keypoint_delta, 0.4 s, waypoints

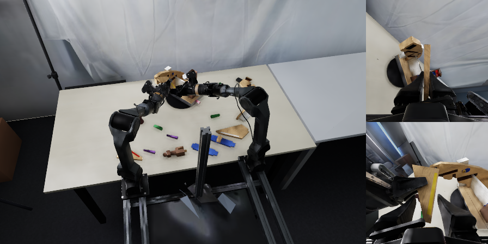R -39 924 961, -84 37 39, 52 36 78, 50. L -82 910 981, 29 25 92, 51 -86 7, 10. Camera 1146, 0 78 63, 100 0 0

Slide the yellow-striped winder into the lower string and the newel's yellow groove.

R531485494498498496502501503 L500505497491512499502495499
